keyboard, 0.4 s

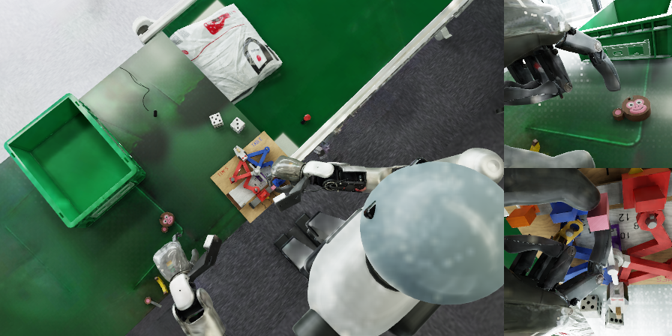R 68 1160 145, -36 87 -33, -82 -14 55, 12, tips 89 106 103, 39 131 130, 15 103 70, -4 109 76, -20 105 68. L -213 1088 -49, 1 97 25, 66 18 -73, 56, tips 98 -97 97, 41 -161 135, 15 -102 70, -3 -112 70, -17 -107 70. Camera 1236, -1 98 18, 100 1 0

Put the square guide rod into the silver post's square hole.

R> a12 f1 w11 e1 x6 L> z4
